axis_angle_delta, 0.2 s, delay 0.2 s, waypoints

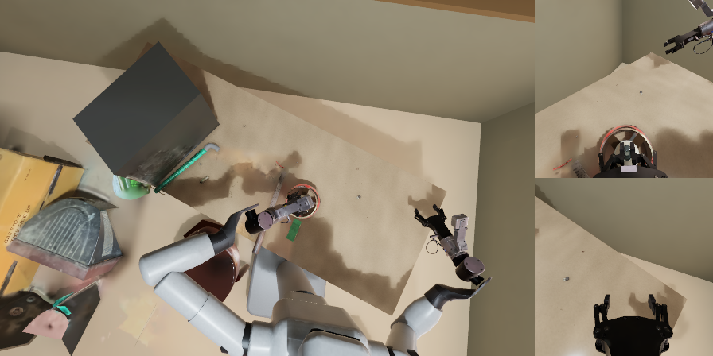R 465 -442 139, 76 29 -58, 37 -93 3, 71. L 423 62 177, 40 -64 -66, -84 -54 1, 11. Camera 367 196 1224, 12 2 -99, 15 -99 0

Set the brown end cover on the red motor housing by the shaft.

left position: 0.1 -0.4 0.7; rotation: -0.70 -0.62 0.36 1.4; gripper: 0.0
